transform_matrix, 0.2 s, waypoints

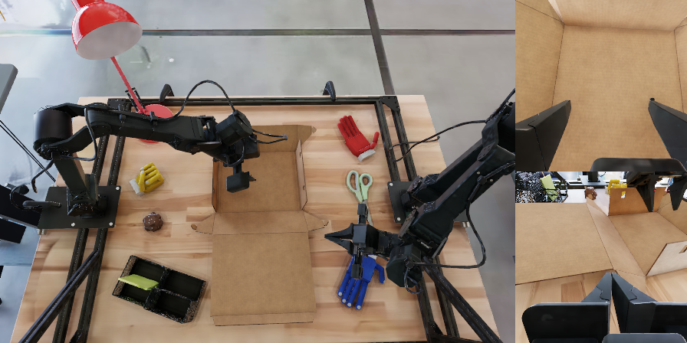R -112 -186 93, 23 86 -46, 97 -24 5, 0. L 100 12 71, 3 -55 -83, -100 -5 0, 75. Camera -253 8 834, 40 -2 -92, -2 -100 1
right matrix: 0.067 0.970 0.234 -0.112 0.454 -0.239 0.858 -0.186 0.888 0.049 -0.457 0.093; gripper: 0.000
left matrix: 0.045 -0.999 0.027 0.100 -0.832 -0.052 -0.552 0.012 0.552 0.002 -0.834 0.071; gripper: 0.075

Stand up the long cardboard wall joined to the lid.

right matrix: 0.103 0.966 0.236 -0.114 0.428 -0.258 0.866 -0.188 0.898 0.012 -0.440 0.090
left matrix: 0.045 -0.999 0.028 0.100 -0.832 -0.052 -0.552 0.012 0.553 0.002 -0.833 0.071; gripper: 0.076
